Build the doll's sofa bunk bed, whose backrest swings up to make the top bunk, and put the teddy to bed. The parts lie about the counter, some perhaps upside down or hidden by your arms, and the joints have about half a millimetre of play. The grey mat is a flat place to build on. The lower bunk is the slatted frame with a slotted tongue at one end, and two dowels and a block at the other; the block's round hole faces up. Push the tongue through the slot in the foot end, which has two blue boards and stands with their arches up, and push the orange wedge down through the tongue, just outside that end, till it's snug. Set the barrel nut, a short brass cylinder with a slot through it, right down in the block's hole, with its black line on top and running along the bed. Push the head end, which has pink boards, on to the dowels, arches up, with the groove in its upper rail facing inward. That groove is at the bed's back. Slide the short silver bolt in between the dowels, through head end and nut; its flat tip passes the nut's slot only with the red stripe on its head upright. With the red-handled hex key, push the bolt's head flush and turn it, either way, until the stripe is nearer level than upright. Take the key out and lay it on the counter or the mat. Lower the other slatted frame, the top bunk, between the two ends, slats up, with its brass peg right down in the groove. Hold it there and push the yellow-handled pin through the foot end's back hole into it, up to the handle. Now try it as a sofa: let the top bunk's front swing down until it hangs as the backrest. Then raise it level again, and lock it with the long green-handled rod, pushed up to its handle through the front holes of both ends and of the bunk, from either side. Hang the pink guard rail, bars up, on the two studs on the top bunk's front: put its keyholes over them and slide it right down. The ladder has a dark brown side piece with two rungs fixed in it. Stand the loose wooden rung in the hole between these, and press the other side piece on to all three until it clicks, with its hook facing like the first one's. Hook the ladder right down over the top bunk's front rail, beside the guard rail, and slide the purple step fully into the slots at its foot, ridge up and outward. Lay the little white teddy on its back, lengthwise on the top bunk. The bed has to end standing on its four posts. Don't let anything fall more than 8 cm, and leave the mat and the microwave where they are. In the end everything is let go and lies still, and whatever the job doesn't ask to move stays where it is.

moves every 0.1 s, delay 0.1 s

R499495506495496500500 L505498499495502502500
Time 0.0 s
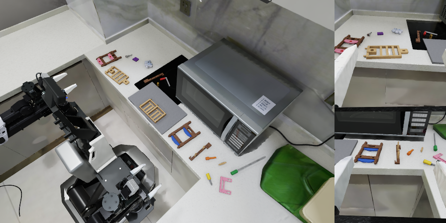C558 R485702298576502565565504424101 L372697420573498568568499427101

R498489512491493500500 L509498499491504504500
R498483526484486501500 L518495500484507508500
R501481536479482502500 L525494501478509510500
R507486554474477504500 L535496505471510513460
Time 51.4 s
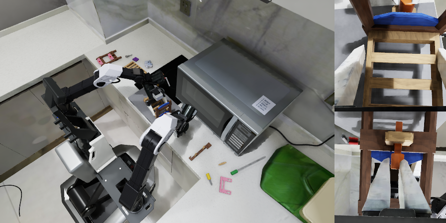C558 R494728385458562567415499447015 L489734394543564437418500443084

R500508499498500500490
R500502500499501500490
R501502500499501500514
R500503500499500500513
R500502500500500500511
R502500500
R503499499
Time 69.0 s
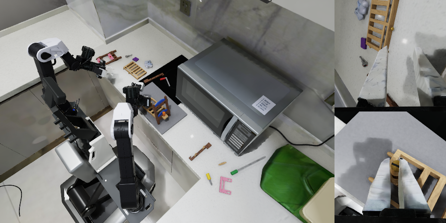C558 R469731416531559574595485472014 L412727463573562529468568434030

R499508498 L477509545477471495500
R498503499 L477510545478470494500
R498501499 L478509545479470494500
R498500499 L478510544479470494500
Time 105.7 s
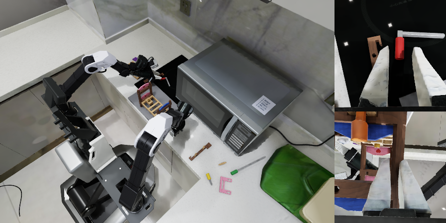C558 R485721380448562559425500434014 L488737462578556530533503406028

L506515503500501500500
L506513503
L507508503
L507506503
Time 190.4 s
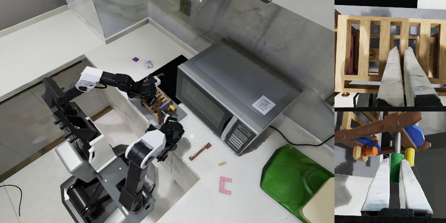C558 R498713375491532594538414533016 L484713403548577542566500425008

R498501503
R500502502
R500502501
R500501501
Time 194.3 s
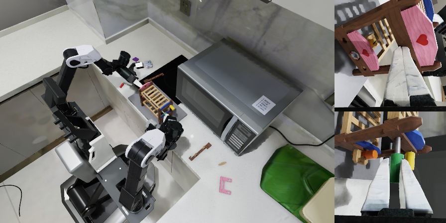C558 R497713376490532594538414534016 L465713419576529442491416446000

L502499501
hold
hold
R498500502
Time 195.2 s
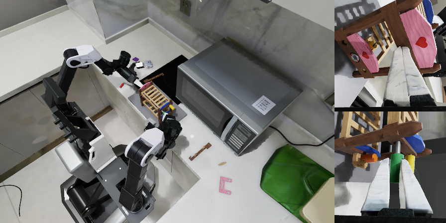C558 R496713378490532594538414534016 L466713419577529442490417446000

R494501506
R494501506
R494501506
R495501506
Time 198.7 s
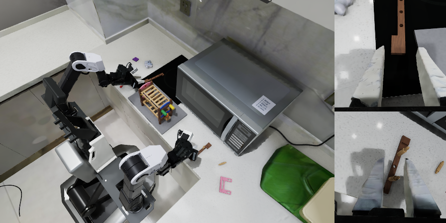C558 R533724337559559555578474443026 L459737455573549548556500417038

R538515464504536511500 L497502500
R538516464505536509500
R538516464505536507500
R538518463505536506500
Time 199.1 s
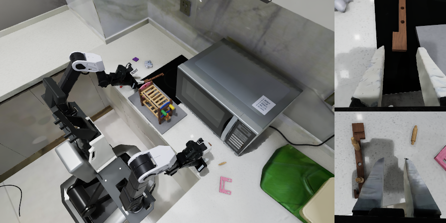C558 R547729323572564527543489410026 L458738455572550548556500417038

R538518463505536505500
R535518467504533503500
R531517470504529502500
R522515478503521501500
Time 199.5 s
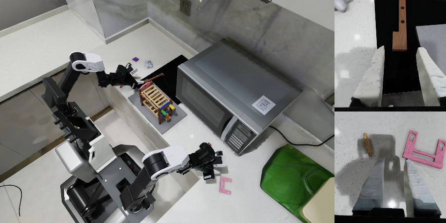C558 R561734310575566496496499400026 L458738455572550548556500417038

R515511483501515501500
R508507490500508501500
R506504494500504501500
R503502496
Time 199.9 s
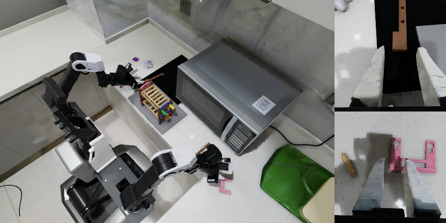C558 R566738305572567485479501402026 L458738455572550548556500417038

R502501497
R500500497
R500500497
R500500497
R500500497
R500500498
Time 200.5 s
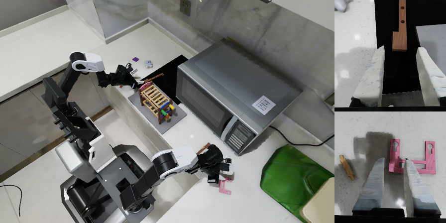C558 R566738304572568484478501402026 L458738455572550548556500417038

hold
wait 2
R504505500
R507511500
R508517499
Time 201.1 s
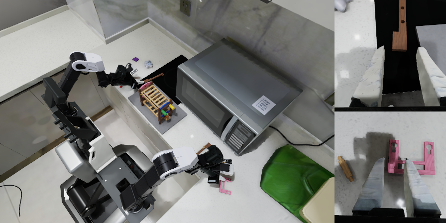C558 R567739304572567484477501403026 L458738455572550548556500417038

R508518499
R506514500
R506511500
R506508500
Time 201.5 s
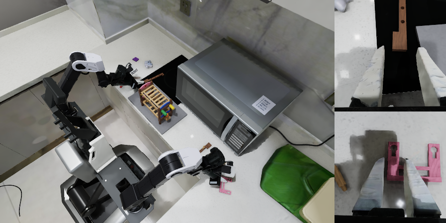C558 R569743303572567483476501403026 L458738455572550548556500417038

R506507500
R506507500
R506507500
R507507499
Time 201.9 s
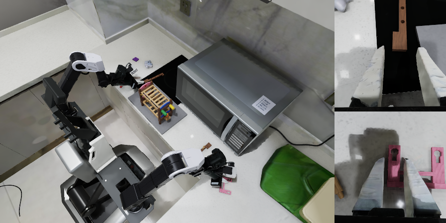C558 R571746302572568483477501403026 L458738455572550548556500417038

R505505500
R502503501
R501501502500500499473
R501500502500500499473
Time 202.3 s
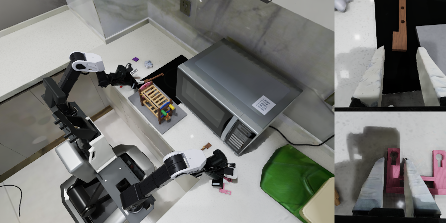C558 R573747302572567483476501403021 L458738455572550548556500417038

R500501501500499500486
R499502501500499501486
R500501501500500500486
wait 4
R499490501
R499480501
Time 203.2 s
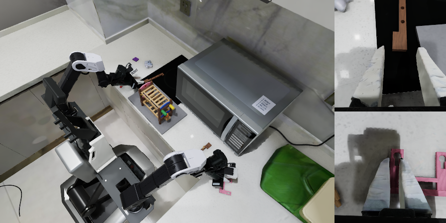C558 R573747302572567483476500403015 L458738455572550548556500417038

R486473507494492501490
R477468513490485500490
R461471521486477501490
R451475524482472502490
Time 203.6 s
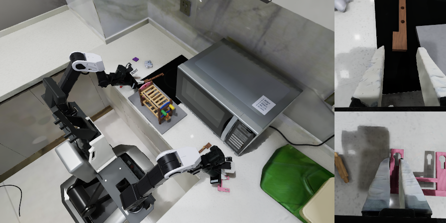C558 R566741305571569486491489401015 L458738455572550548556500417038

R448476526480469502490
R449475528481468501490
R453475527481468500490
R455475527481468500490
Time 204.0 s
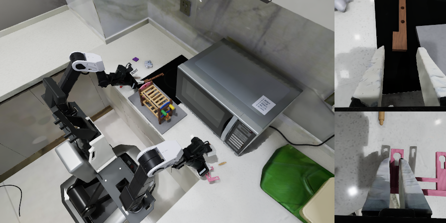C558 R548735315571571496534461414015 L458738455572550548556500417038

R458474529481469499490
R460473530481468498490
R462472531482467497490
R464471532482468497490
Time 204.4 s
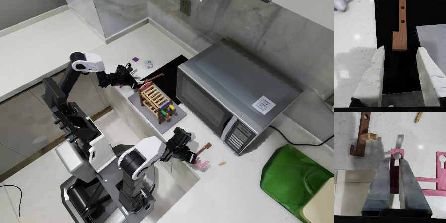C558 R532729325568573505566441453015 L458738455572550548556500417038

R465470532482468496490
R465470533483467495490
R465469532483467495490
R465468532483468495490
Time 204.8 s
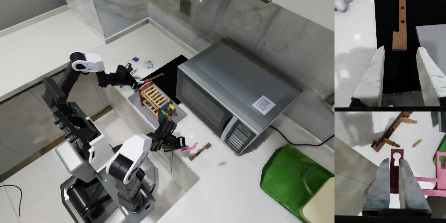C558 R518720337566574514574433505015 L458738455572550548556500417038

R465469533483468494490
R465471533482467493490
R464472533482467493490
R464473533483468493490
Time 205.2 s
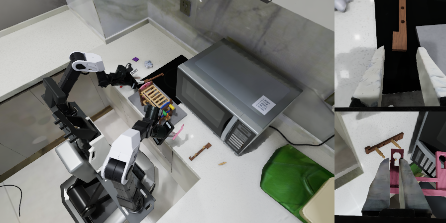C558 R506710349562575522556438554015 L458738455572550548556500417038

R464477534483468492490
R464481534482468491490
R464486536482468491490
R464491538482468491490
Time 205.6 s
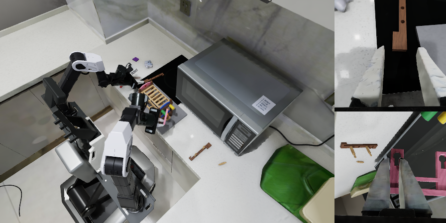C558 R493702361559575530517453586015 L458738455572550548556500417038

R464499541483468490490
R464505543483468490490
R465515545483468489490
R466522548483469489490
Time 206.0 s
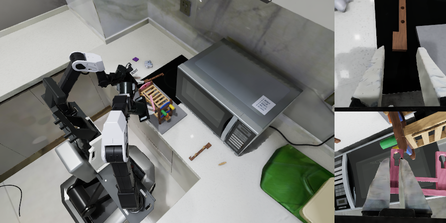C558 R480700377554575537470477592015 L458738455572550548556500417038

R471527542486474491490
R476527537488479493490
R488520525492488495490
R498512518496494497490
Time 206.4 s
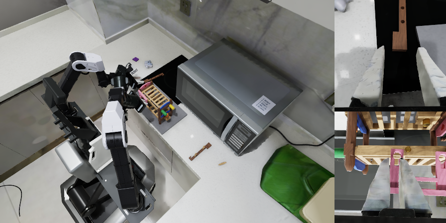C558 R470709393550576541437499578015 L458738455572550548556500417038

R503506509497497499490
R503501505
R503499503
R502498501
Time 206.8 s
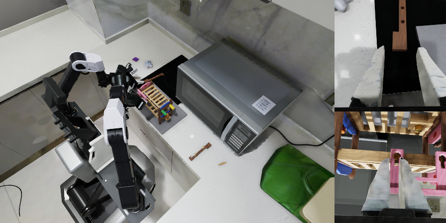C558 R470711396549577541435502576015 L458738455572550548556500417038

R501498500
R501498500
R501498500
R501498500
R501498500
R501498500
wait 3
R500499500502500499490
R500499500503501499490
R501500500
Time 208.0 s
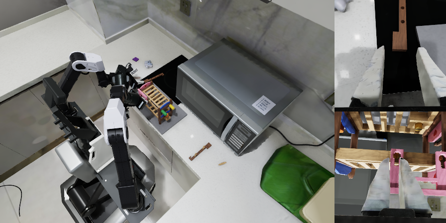C558 R470710396550576542435501576015 L458738455572550548556500417038

R502501502
R502501502
R503501503
R505501504
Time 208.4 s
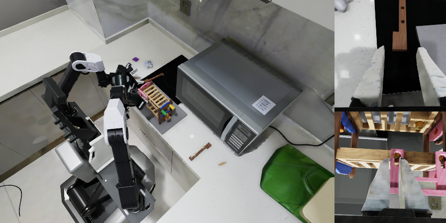C558 R470710396550576542435500576015 L458738455572550548556500417038

R507501506
R507502505
R505503503
R503502502
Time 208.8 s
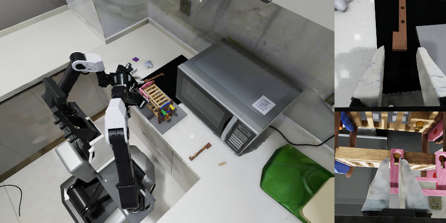C558 R472710397550576542435500576015 L458738455572550548556500417038

R502501502
R502501502
R502501501
R501501501
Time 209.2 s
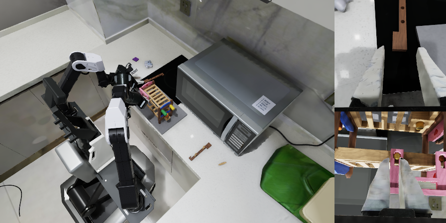C558 R472710398550576542435500576015 L458738455572550548556500417038

hold
hold
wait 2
R499501500500501500490
R500501501500502500490
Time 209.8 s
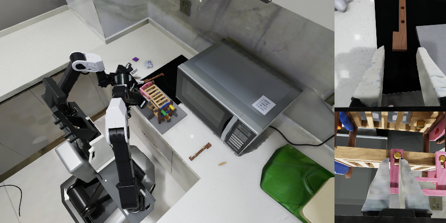C558 R472711398550576542436500577015 L458738455572550548556500417038

R501500502500502500490
R502500502500502500490
R503501502500503500490
R502501501
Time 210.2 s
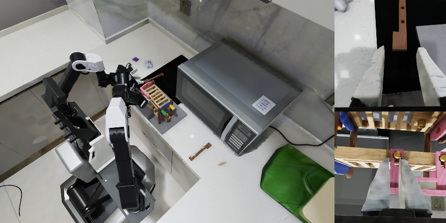C558 R473711398551576540438500578015 L458738455572550548556500417038

R502501501
hold
hold
hold
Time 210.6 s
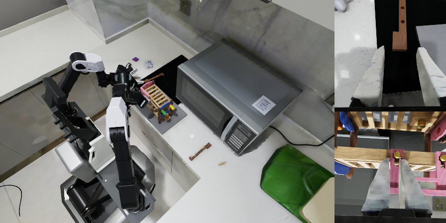C558 R473711398551576540438500579015 L458738455572550548556500417038

R502503500
R502505500
R502506500
R501507499
R500508499
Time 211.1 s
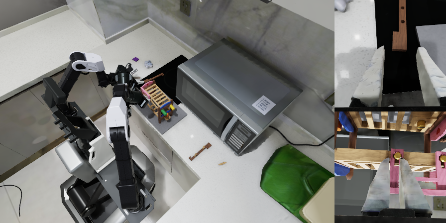C558 R473711399552575541439499579015 L458738455572550548556500417038

R500508499
R500509498
R500509497
R500508497
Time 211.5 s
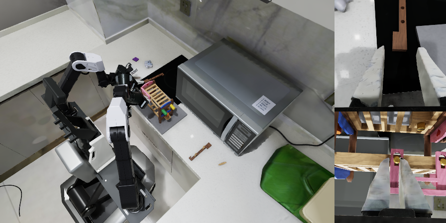C558 R474713399552575541439499579015 L458738455572550548556500417038

R499505498
R499503498
R499503498
R499503498
R499503498
R499503498
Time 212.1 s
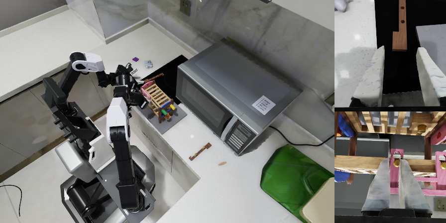C558 R474714399552575541439499579015 L458738455572550548556500417038

R499503499
R499503499
R499502499
R500502499
R499502499
R499502499
R500502499
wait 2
R500500499
R500498500
R500498500500499500514
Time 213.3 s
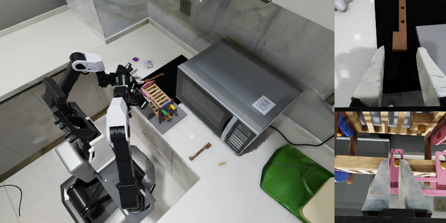C558 R474714399552575540439500579015 L458738455572550549556500417038

R499499500500499501514
R499498501501500501511
R501493504
R501491505504500500500
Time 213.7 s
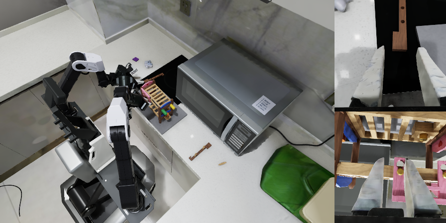C558 R473716398551577538438502579027 L458738455572550548556500417038

R501490505504500500500
R500492503
R500493502
R500495502
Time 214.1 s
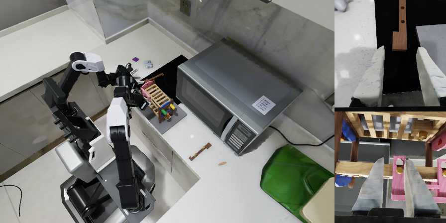C558 R473715398551576540439500579027 L458738455572550548556500417038

R495489497
R490484493
R489474487503503501500
R491469485505505503500
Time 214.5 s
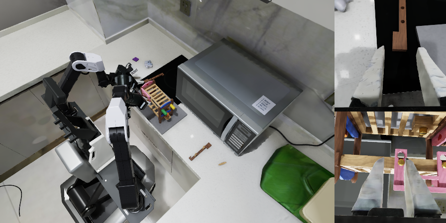C558 R472712396552576539440500580027 L458738455572550549556500417038

R506475476510513507500
R519483469516521511500
R531492459518526514500
R535493456519528515500
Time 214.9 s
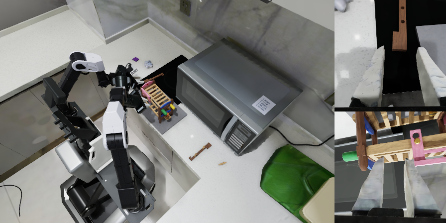C558 R475705387552576540460480590027 L458738455572550549556500417038

R536495455521529515500
R536498456521530515500
R537503456521530514500
R537505458522530514500
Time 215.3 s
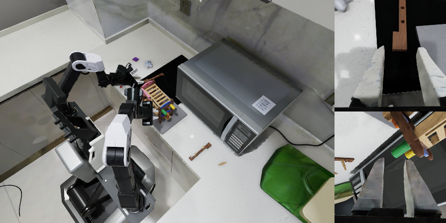C558 R488706372552575540505450587027 L458738455572550549556500417038

R536509460522529514500
R536510461522529513500
R536511463522530512500
R536513464522530512500
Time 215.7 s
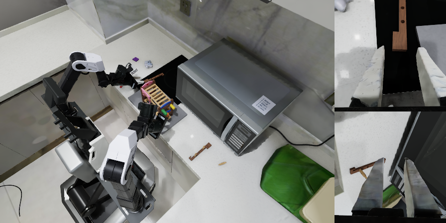C558 R501710357555572542547432556027 L458738455572550549556500417038

R536514467523529512500
R537515468523530512500
R539516470523530511500
R540517472523529510500
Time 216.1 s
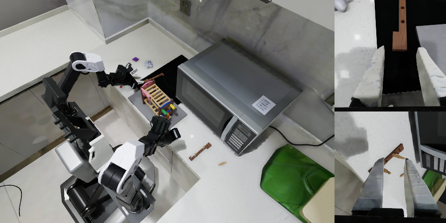C558 R515715346561567543572431506027 L458738455572550549556500417038

R542519472523529510500
R544523472522529511500
R548525473523528510500
R550528474524528509500
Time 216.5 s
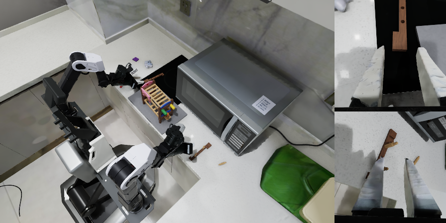C558 R531718337570559541572448454027 L458738455572550549556500417038

R552535472524528510500
R553542471524527510500
R550546472522524509500
R544548474519520509500
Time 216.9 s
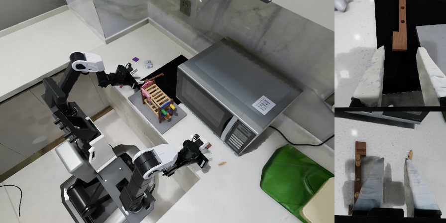C558 R553727327580548535547484414027 L458738455572550549556500417038

R531542481513514508500
R522532487508510505500
R512521493504506503500
R507513497503503502500
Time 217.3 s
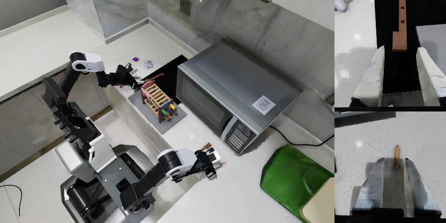C558 R562737321582548530535499406027 L458738455572550549556500417038

R503508498
R501504500
R501503500
R500502501
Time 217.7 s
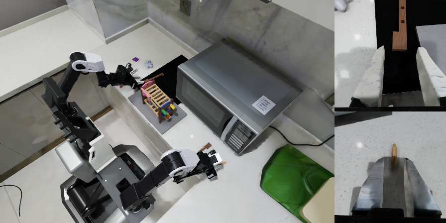C558 R563739320582548529533501406027 L458738455572550549556500417038

R500502501
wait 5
R504508502 L503507504500500500495
R507514504 L506512507500500500495
R506516503499500501500 L506513507
R506515503 L508508507
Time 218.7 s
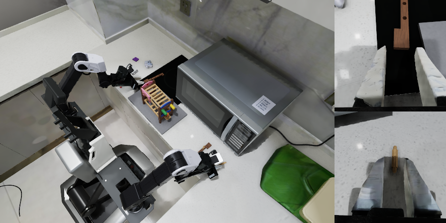C558 R565741321583548530533501406027 L458741455571551549556501417034

R506511503 L509505507
R506509503 L509504506
R504507502 L507502505500500500500
R504506502 L507500505
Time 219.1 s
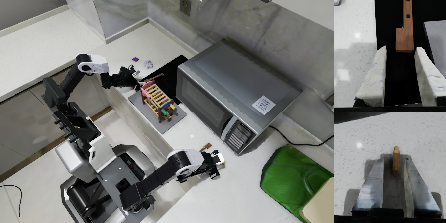C558 R567745322582548529533501406027 L460744457571551549556501417034

R505505502499499501500 L508500505
R506505502 L508502506
R506504502 L508503505
R504503500 L506501504
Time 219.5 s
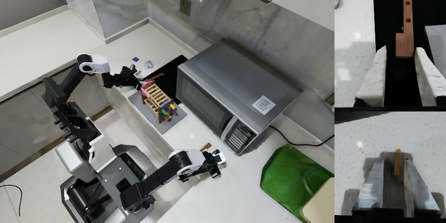C558 R569746323582549530534501406027 L462745458571551549556501417034

R501503499 L505499502
R500502499500500500473 L503498502500500499467
R500501499500500500473 L503498502500500499467
R500501499500500500486 L503498502500500499480
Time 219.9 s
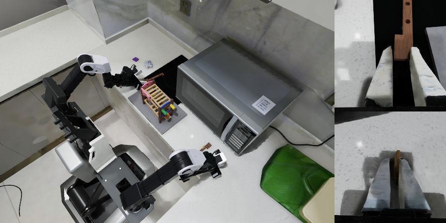C558 R570747324582549530534501406011 L463746459571551549556501417022

R500500499499500500493 L503498502500500499480
R500500499499500500493 L502499501500500499480
R500500499500500500493
hold
